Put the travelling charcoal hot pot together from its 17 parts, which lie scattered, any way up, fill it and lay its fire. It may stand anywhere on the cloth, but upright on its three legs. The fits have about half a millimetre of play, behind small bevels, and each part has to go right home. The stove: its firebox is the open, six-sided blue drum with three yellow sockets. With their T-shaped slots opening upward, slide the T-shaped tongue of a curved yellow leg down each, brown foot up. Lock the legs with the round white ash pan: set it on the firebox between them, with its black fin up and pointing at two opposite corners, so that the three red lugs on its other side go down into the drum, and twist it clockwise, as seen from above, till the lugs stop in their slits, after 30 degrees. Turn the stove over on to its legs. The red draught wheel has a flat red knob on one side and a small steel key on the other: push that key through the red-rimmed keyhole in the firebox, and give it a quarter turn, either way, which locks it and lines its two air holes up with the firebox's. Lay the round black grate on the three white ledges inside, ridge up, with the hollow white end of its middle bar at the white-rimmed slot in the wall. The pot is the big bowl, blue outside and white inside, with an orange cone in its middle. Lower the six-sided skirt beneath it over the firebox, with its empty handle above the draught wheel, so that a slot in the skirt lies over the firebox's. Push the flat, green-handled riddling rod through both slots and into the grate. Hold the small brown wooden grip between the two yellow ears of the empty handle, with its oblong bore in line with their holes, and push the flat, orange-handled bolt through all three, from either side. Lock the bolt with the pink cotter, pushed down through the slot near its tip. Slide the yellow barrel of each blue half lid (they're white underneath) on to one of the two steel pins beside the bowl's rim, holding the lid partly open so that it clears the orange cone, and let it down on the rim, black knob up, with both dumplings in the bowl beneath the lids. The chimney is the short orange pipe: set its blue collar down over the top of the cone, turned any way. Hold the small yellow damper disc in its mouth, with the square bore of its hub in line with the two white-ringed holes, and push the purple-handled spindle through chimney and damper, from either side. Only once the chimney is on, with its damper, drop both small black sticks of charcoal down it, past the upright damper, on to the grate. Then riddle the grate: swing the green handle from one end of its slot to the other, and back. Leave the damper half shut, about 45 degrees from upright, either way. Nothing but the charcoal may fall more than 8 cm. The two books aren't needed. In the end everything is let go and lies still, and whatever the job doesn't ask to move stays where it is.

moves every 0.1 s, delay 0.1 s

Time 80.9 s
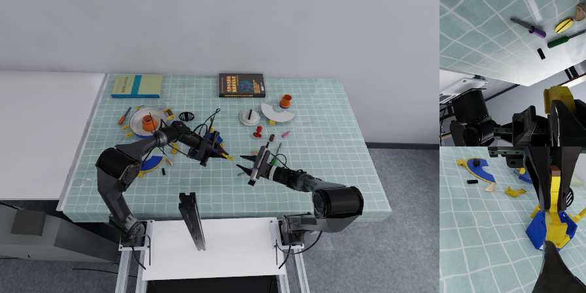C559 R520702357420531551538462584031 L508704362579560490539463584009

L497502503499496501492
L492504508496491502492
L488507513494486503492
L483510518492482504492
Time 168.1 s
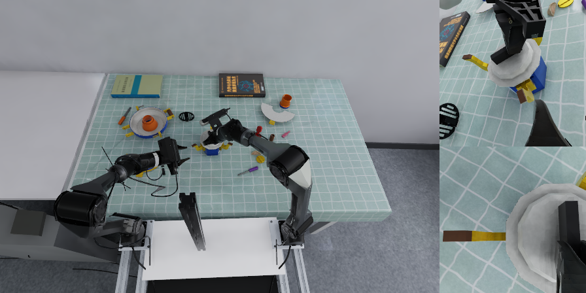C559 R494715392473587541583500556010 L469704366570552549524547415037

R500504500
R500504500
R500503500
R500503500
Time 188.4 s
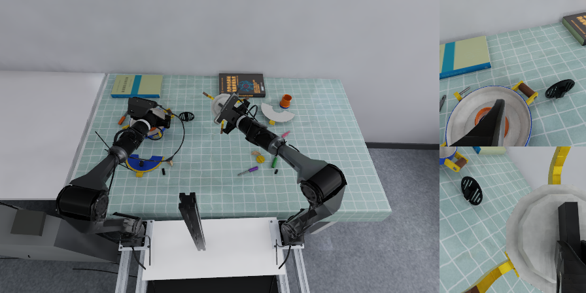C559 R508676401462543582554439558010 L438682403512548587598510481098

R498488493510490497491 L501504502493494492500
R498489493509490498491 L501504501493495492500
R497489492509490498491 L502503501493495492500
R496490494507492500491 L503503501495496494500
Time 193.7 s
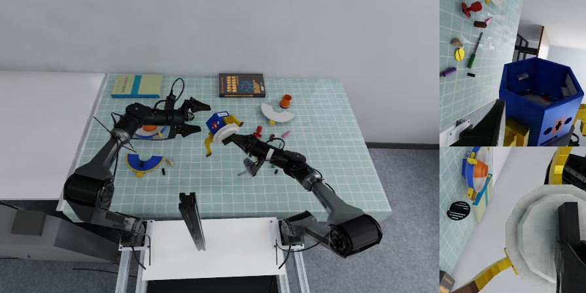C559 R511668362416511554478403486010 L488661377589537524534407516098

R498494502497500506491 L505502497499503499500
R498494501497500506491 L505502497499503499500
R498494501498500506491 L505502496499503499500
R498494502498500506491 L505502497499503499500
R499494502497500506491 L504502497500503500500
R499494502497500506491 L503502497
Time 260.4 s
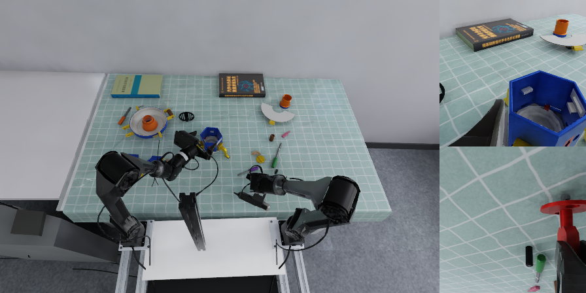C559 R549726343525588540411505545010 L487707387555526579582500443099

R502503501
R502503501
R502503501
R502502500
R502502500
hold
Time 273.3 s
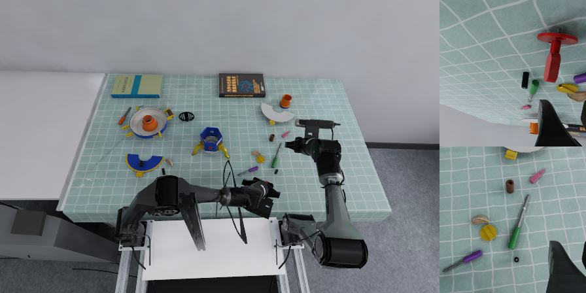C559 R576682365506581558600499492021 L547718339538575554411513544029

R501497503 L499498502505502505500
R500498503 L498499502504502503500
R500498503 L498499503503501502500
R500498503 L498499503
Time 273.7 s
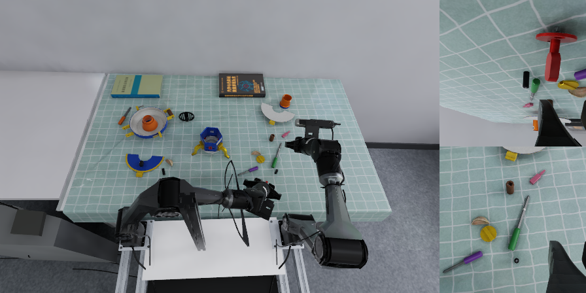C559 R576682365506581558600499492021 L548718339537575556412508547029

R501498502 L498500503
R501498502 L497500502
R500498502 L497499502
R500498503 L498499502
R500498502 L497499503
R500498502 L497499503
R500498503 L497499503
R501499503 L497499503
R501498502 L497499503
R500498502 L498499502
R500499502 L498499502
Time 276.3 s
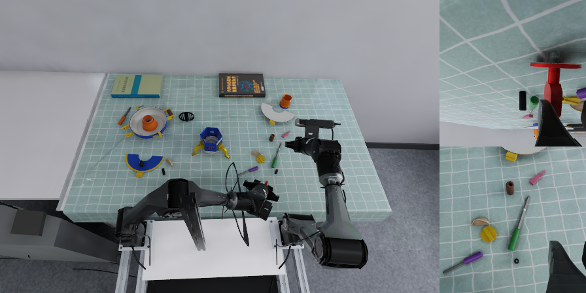C559 R576682365506581558600499492021 L548729342533574558412502548029

R500498502 L508505507
R501499502 L507504505
R501499502 L507504505
R500499502 L507505505
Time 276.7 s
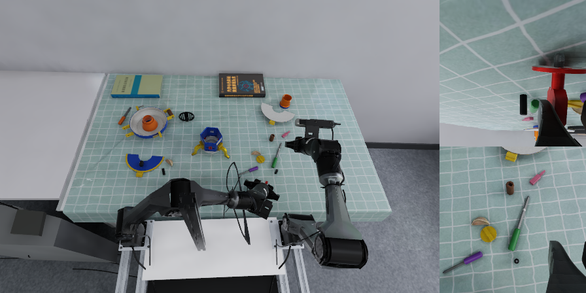C559 R576682365506581558600499492021 L549731343533574558412502548029

R500499502 L506504505
R500499502 L505503504
R500499502 L505501503
R500499502 L505500502
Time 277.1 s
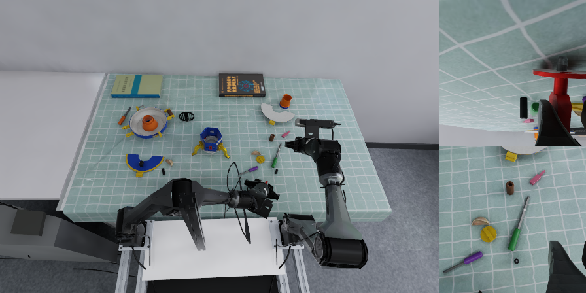C559 R576682365506581559600499492021 L550732344533574558412502548029

R500499502 L505500501
L504500501
L504500501
L504500501
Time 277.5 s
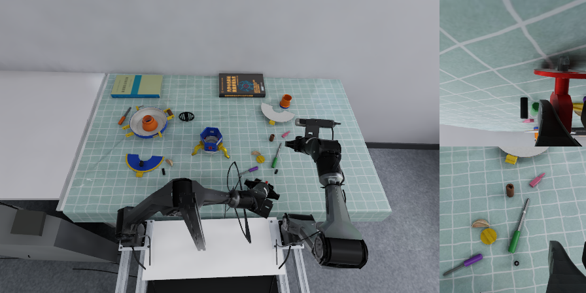C559 R576681365506580559600499492021 L550732344534574558412502548029

L504500501
L504500501
L504500501
L503500501
L502500501
hold
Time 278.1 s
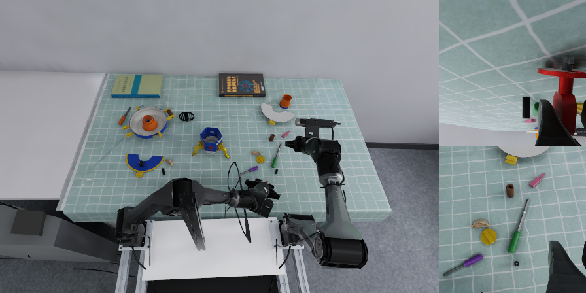C559 R576681365506580560600499492021 L550732345535574557412504548029

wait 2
L502500499501500502500
L503501498502499504500
L501501498502499504500
L498502497501499504500
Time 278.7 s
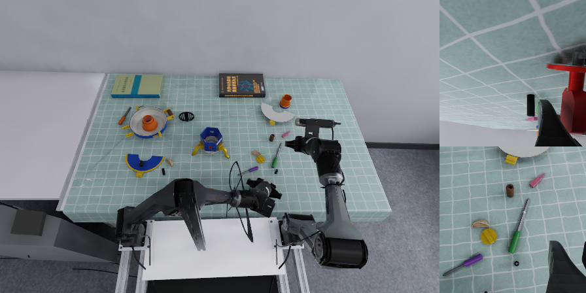C559 R576681365506580560600499492021 L553732345535573558412504548029

L496502496500499503500
L496502496
L497502496
L497502496
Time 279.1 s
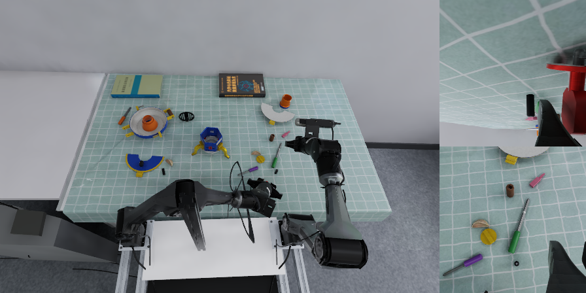C559 R576681365506580560600499492021 L553732345534573559412502548029

L497502496
L496502496
L496502496
L497502495
L496502495
L496502496
L496502496
L497502496
L497502496
L496502496
L496502496
L497502496
L497502496
L496502496
L496502496
L496502496
L496502496
L496502496
L496502496
L497501496
L498501497
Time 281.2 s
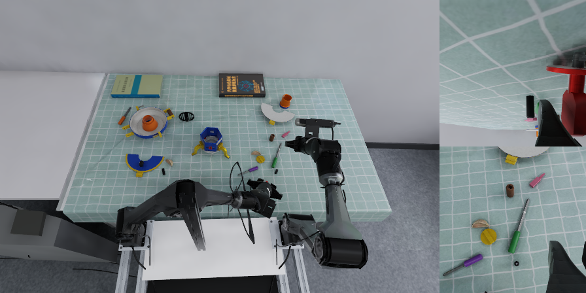C559 R576681365506580560600499492021 L552732345533574559412502547029

hold
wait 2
L499500498
L498499496498500501500
L498499496
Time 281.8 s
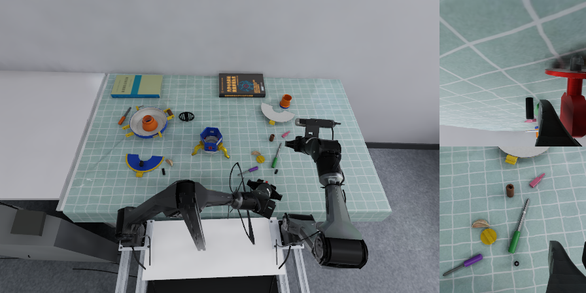C559 R576681365506580560600499492021 L552732344532574559412501547029

L499499498
L500497499
L501496500
L501496500
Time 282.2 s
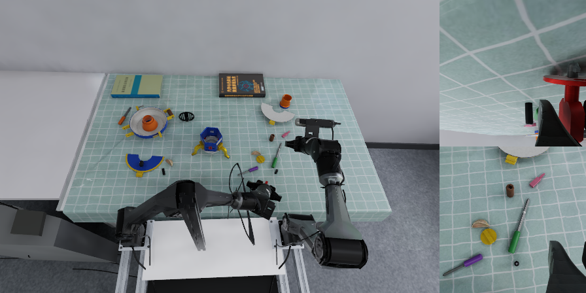C559 R576681365506580560600499492021 L551733343531576558412500547029

L501496501
L501496500
L501496500
L501496500
L501496500
L501496500
L501496500
L501496500
L501496500
L501497500
L501498501
L500498501
L501498501
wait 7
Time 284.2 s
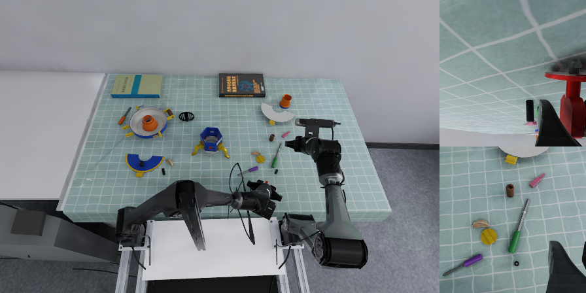C559 R576681365506580560600499492021 L552733343532575558412501547029

L499500500500500500471
L499500500500500500471
L499500500500500500486
L499500500500500500492
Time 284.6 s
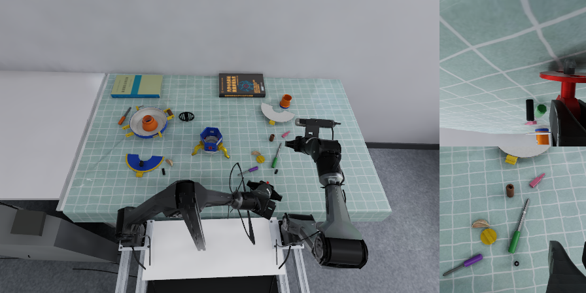C559 R576681365506580560600499492021 L552732343532575558412501547010

L499500500500500500492
L499501500500500500492
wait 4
L499498500
L499494499
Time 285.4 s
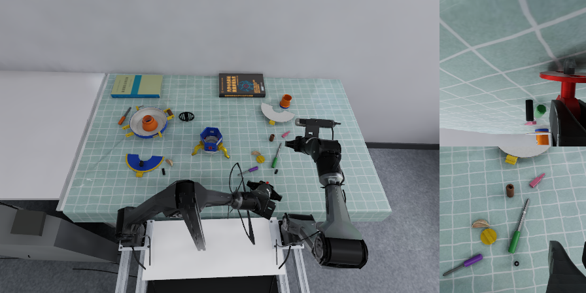C559 R576681365506580560600499492021 L551732343532575558412501547010

L499486498
L498481497
L498477495
L498475494
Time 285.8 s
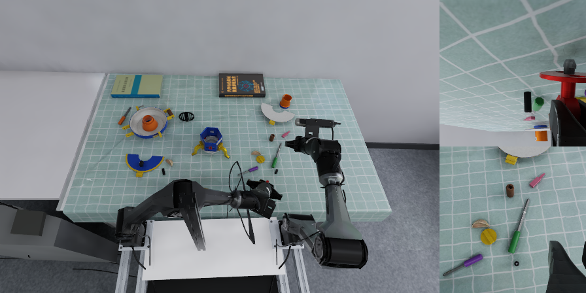C559 R576681365506580560600499492021 L551728343532575558412501547010

L500479495
L500484496
L501491498
L501495498
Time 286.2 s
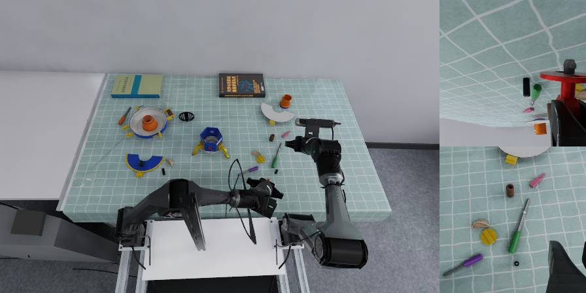C559 R576681365506580560600499492021 L550723342532575558412501547010

L502496498
L502497498
L502497498
L502497499
L502497499
L502497499
L502497499
L502497499
L502497499
L502497499
L502497499
L501498499
L501498499
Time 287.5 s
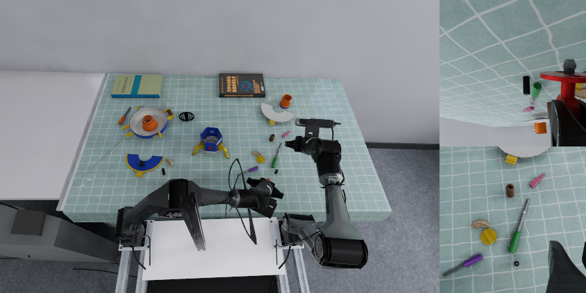C559 R576681365506580560600499492021 L550722342532575558412501547010

L501498499
L501499499
L501499499
L501499499
L501499499
L501499499
L501499499
L501499499
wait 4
L499499502500498499492
L497498504499496498492
L494495508496491496492
L491492511494486493492
L488489515493482491492
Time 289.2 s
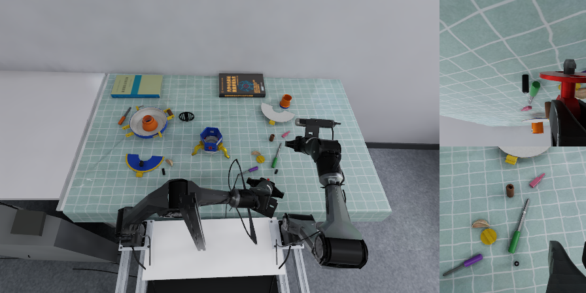C559 R576681365506580560600499492021 L550721342531576558410504543010

L486488516492480489492
L485488517492479489492
L484489517492478489492
L483491516492478489492
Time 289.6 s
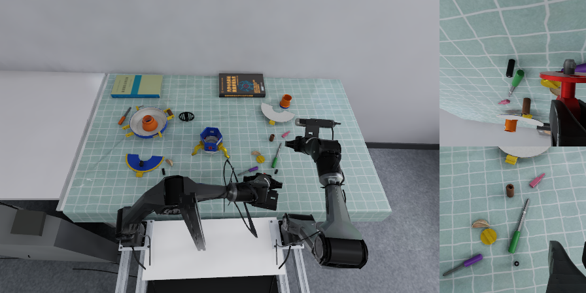C559 R576681365506580560600499492021 L546717346527577558404517523010

L484491515492478489492
L484490514491478489492
L483491514491478489492
L484490514492478489492
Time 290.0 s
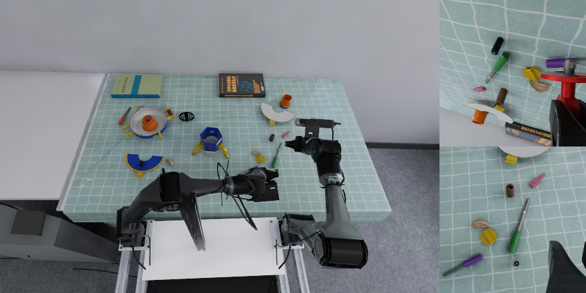C559 R576681365506580560600499492021 L541713350523579557404529498010

L484490514492478489492
L484490513492478489492
L484490512492478488492
L484489512493478488492
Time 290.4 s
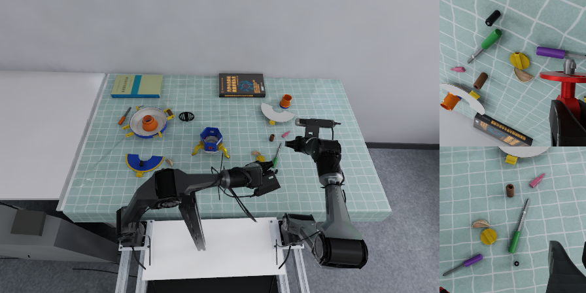C559 R576681365506580560600499492021 L537710353519582555412538473010

L484489511493477488492
L483491511492477489492
L482492510492477489492
L483491510492478489492
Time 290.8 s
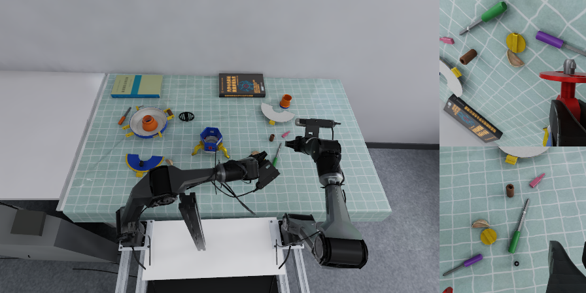C559 R576681365506580560600499492021 L532706356516583553426545450010

L483490510493478489492
L483491509493478489492
L483491508493477489492
L483492508492477490492
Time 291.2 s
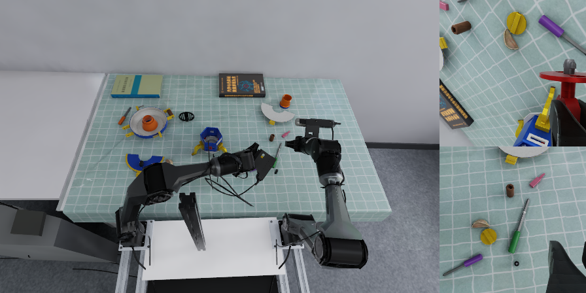C559 R576681365506580560600499492021 L527702359513586550446548432010

L483493507492477490492
L488496506495484493492
L490498506496485492492
L491501506496485492492
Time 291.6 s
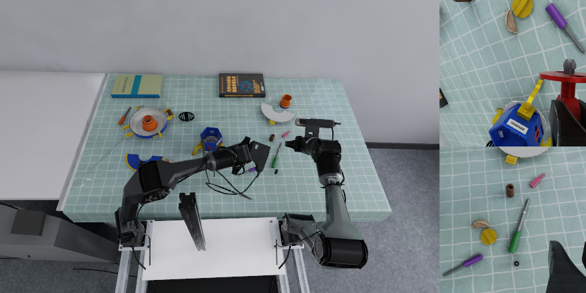C559 R576681365506580560600499492021 L522700360511588547466547419010

L490503506496485493492
L492506506496487494492
L493508506497488495492
L493509506497488495492
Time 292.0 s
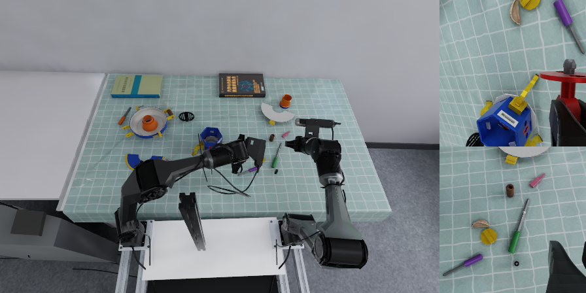C559 R576681365506580560600499492021 L520700361510589545481546413010

L494509506497488494492
L496506505498491495492
L499504504499495496492
L500502503500498497492
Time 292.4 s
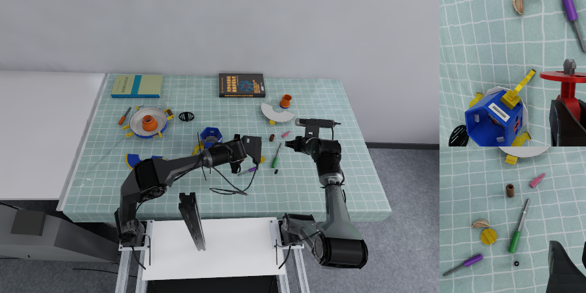C559 R576681365506580560600499492021 L517702362508590544492544411010

L501502503
L501502503
L501502504
L501502504
